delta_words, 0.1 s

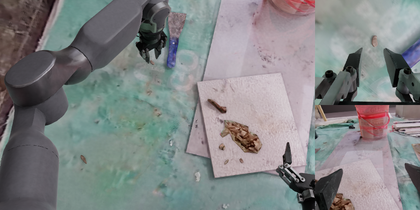R 359 834 228, 14 26 95, 99 0 -15, 88. L -17 993 557, 0 100 0, 84 0 54, 30. Camera 1028, 0 93 37, 100 0 0

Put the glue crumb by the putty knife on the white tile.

L right 1 down 2 away 1 tipaway 0 close 6
